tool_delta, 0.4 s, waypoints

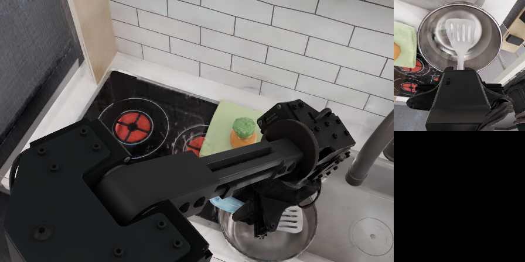R 56 526 240, -41 91 0, -4 -2 -100, 17. Camera 602, 0 84 55, 100 0 0

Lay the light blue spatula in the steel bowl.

R510500521501500501483
